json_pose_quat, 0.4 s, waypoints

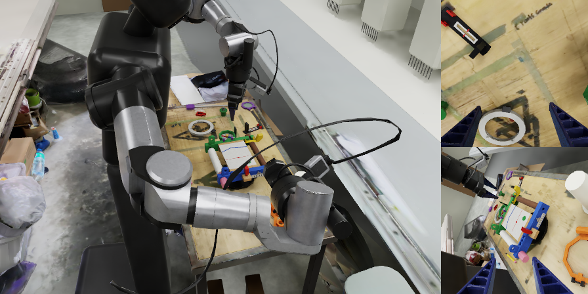R 331 -287 262, 9 92 -38, 51 -37 -78, 39. L 309 216 120, 1 1 -100, -34 -94 -1, 73. Camera 113 -981 905, 9 78 -62, 99 -12 0
{"right": {"position": [0.331, -0.287, 0.262], "rotation": [0.528, -0.806, -0.196, -0.182], "gripper": 0.039}, "left": {"position": [0.309, 0.216, 0.120], "rotation": [0.007, -0.985, 0.175, -0.004], "gripper": 0.073}}

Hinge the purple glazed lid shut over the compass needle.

{"right": {"gripper": 0.040}, "left": {"position": [0.343, 0.355, 0.082], "rotation": [-0.023, -0.974, 0.172, -0.145], "gripper": 0.074}}
